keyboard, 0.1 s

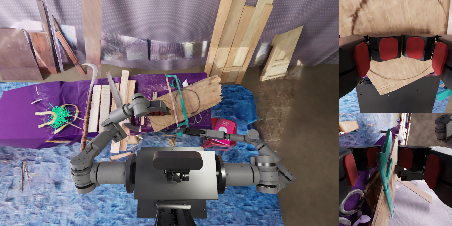R 102 1216 244, -96 21 17, -22 -97 -7, 3. L -60 1262 383, 23 97 10, 97 -22 -3, 0. Camera 1295, 1 96 29, 100 -1 0

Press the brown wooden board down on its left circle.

R> d2 r2 z44
